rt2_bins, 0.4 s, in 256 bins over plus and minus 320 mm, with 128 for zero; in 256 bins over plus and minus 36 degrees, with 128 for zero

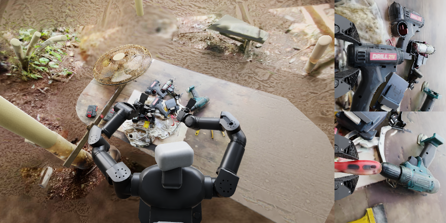R 565 -103 58, 46 -15 -87, -53 -84 -13, 30. L 628 171 49, 54 -38 -75, -52 -85 6, 51. Camera -103 11 1341, 48 2 -88, 3 -100 -1

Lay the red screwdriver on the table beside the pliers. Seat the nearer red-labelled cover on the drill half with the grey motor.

0 129 126 143 128 128 128 211 125 132 140 128 122 145 152
